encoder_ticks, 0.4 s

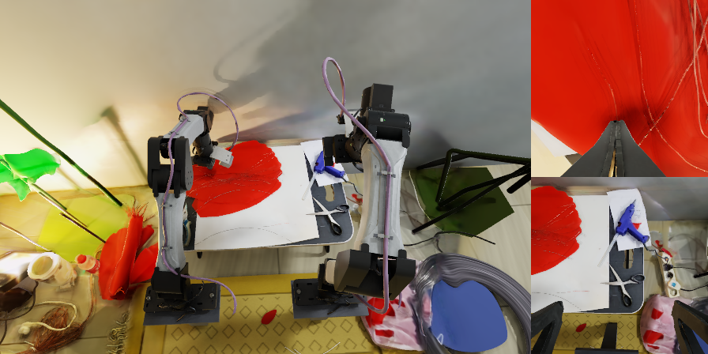R joints -13 73 90 -79 -7 -12, 270 -248 321, 47 3 -88, 3 -100 -1, 90. L joints -6 139 114 -64 0 96, 466 163 32, 0 0 -100, -98 21 0, 0. Camera -180 -35 902, 56 -1 -83, -4 -100 -2
1906,2883,3074,1143,1966,1906,90,1983,3634,3344,1315,2048,3145,0

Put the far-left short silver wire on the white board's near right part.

1906,2883,3074,1143,1966,1906,90,1965,3590,3331,1285,2047,3127,0
